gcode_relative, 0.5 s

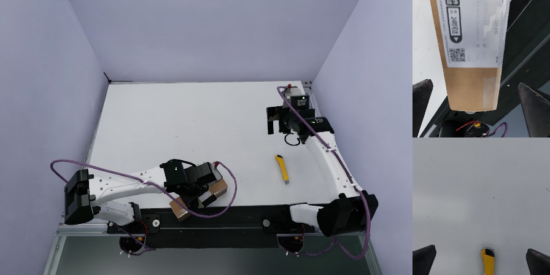R 332 -279 212, 72 1 -70, 10 -99 9, 95. L 75 77 105, 15 -25 -96, -85 -53 0, 95. Camera -173 26 952, 52 -1 -86, -1 -100 1

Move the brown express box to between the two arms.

T2 G91 G1 X7.2 Y-11.2 Z-39.1 A0.2 B0.2 C0.0 S94.7
